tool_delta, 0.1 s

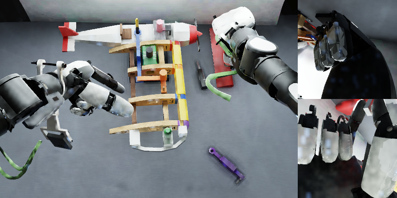R 209 716 474, -25 97 0, 2 1 -100, 12, tips 38 91 67, 40 54 73, 25 72 4, 40 72 -9, 54 69 -26. L -58 613 292, 98 17 13, -20 61 77, 88, tips 21 -128 72, 28 -15 77, 17 -69 6, 31 -69 -8, 46 -70 -20. Camera 745, 0 90 44, 100 0 0

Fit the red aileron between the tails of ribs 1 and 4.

R500500500500500500488t500497499i500503499 L500500500500500500505t500500500i500499500
